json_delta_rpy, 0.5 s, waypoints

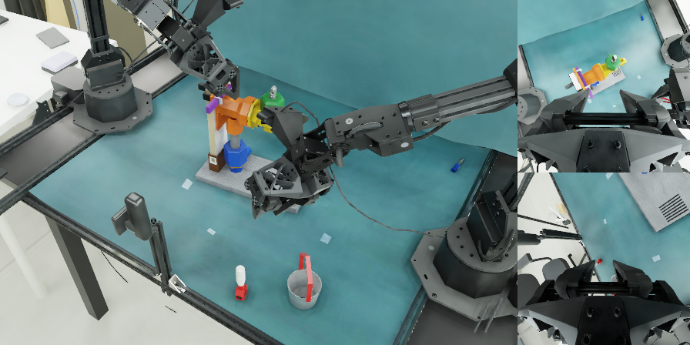R -186 -131 164, -14 48 -87, 85 -40 -35, 39. L -77 38 298, 52 -21 -83, -35 -94 1, 68. Camera -682 -439 796, 61 40 -69, 55 -84 0

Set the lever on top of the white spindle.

{"right": {"position": {"x": -88.8, "y": 0.0, "z": -27.2}, "rotation": {"roll": -28.6, "pitch": -8.3, "yaw": -14.7}, "grip": 0.56}, "left": {"position": {"x": 0.0, "y": 0.0, "z": -0.3}, "rotation": {"roll": 0.1, "pitch": 0.0, "yaw": 0.0}, "grip": 0.99}}
